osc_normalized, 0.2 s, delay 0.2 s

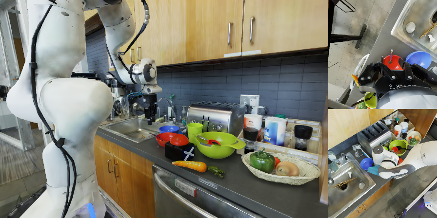R 481 204 137, -1 -2 -100, 90 44 -2, 59. Camera -118 -438 382, 73 66 -19, 67 -74 -4

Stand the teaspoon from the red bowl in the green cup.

[-0.001, -0.001, 0.003, 0.001, -0.003, 0.005, -0.34]
